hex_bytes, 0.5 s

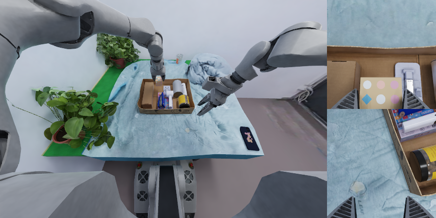R 226 463 341, -29 95 7, 26 1 97, 70. L -33 478 649, 1 91 41, 100 -1 0, 63. Base. Head 0 54. Camera 647, 1 81 59, 100 -1 0

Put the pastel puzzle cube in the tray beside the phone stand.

8008008008008008006A367B820C347FF7E4812860800800800800800
